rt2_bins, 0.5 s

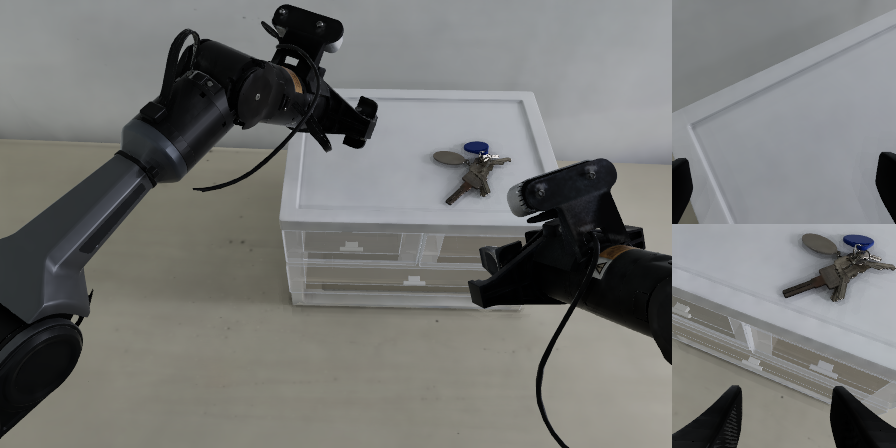R 314 -183 287, 68 29 -68, 40 -92 1, 45. L 512 10 296, 67 -36 -65, -47 -88 0, 99. Camera 5 -23 716, 61 3 -79, 6 -100 0

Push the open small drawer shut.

0 128 127 128 128 127 128 137 128 128 128 127 128 128 0
